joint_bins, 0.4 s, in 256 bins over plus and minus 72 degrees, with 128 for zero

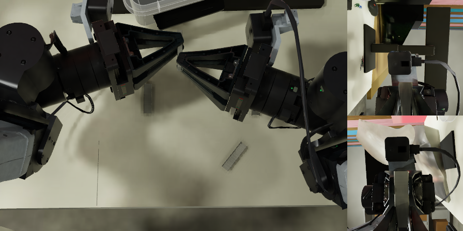R joints 19 75 13 61 -50 90, 245 -10 189, 35 94 -1, -3 0 -100, 13. L joints -16 83 18 64 54 -90, 271 12 188, 35 -94 -1, 2 -1 100, 13. Camera 10 17 713, 30 -1 -95, 1 -100 2

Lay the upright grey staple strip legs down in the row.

127 129 128 128 127 128 19 128 128 128 128 128 128 94
